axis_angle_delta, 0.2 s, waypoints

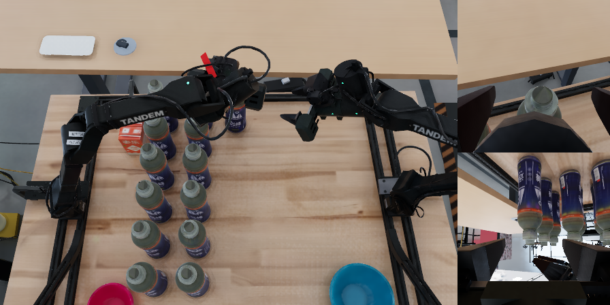R 204 -146 238, 36 77 -53, -90 43 1, 76. L 256 1 271, 79 -24 -56, -29 -96 1, 79. Camera -293 4 1018, 42 1 -91, -1 -100 -1

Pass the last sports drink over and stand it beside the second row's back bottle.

right position: 0.1 0.1 0.1; rotation: -0.34 0.28 0.90 0.6; gripper: 7.7
left position: 0.0 0.1 1.1; rotation: 0.78 0.09 -0.61 0.7; gripper: 8.0
